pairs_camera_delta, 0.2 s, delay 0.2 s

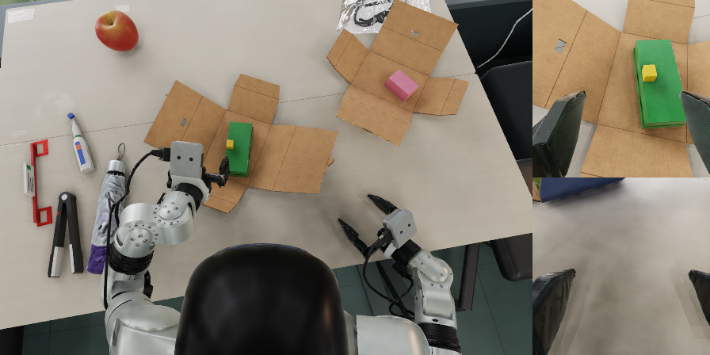R 188 69 653, -60 -60 53, 79 -56 26, 82. L -114 -38 614, 15 -63 76, 99 13 -9, 69. Camera 671, 0 -31 -95

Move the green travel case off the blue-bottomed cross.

L: position x=+28 y=-3 z=+24 rotation rx=-5.0 ry=-2.8 rz=-2.5 grip=-1
